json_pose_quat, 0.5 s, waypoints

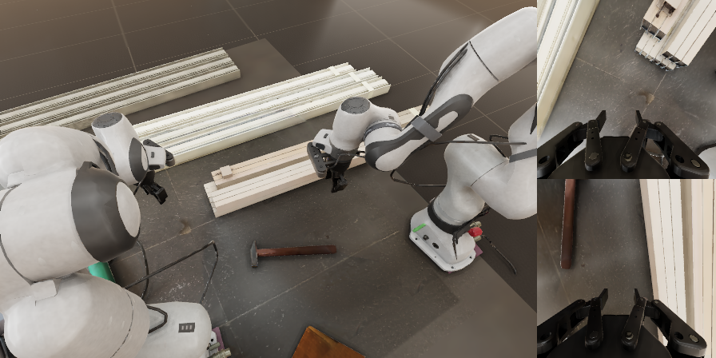R 263 -175 121, -2 2 -100, 98 -20 -2, 55. L 455 395 137, -2 -1 -100, -87 -49 2, 63. Camera -158 260 979, 51 -23 -83, -42 -91 0
{"right": {"position": [0.263, -0.175, 0.121], "rotation": [0.014, -0.774, -0.633, 0.001], "gripper": 0.055}, "left": {"position": [0.455, 0.395, 0.137], "rotation": [0.007, 0.863, -0.504, -0.005], "gripper": 0.063}}

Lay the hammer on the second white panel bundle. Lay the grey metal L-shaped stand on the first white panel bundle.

{"right": {"position": [0.233, -0.090, 0.106], "rotation": [-0.001, -0.796, -0.605, 0.004], "gripper": 0.056}, "left": {"position": [0.429, 0.487, 0.140], "rotation": [-0.003, 0.907, -0.421, 0.000]}}
